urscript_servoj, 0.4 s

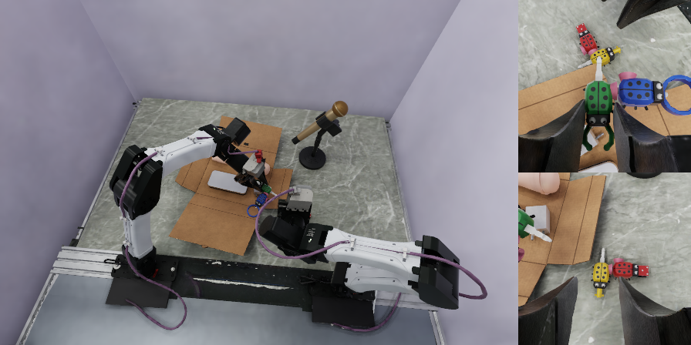R joints 73 62 34 -33 61 54, 192 -135 130, 91 -2 -41, -1 -100 3, 40. L joints -37 110 85 -49 61 77, 260 -41 142, -38 -80 -46, -87 47 -11, 26. Camera -173 -46 924, 53 2 -85, 8 -100 2
servoj([1.2699, 1.0763, 0.5985, -0.5711, 1.0615, 0.9390]) # right
rq_move(138) # right
servoj([-0.6388, 1.9239, 1.4885, -0.8584, 1.0681, 1.3352]) # left
rq_move(180) # left

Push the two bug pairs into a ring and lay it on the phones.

servoj([1.2616, 1.1988, 0.4710, -0.3785, 1.0949, 1.0101]) # right
rq_move(140) # right
servoj([-0.6021, 2.0305, 1.5885, -1.2203, 1.1479, 1.6340]) # left
rq_move(255) # left
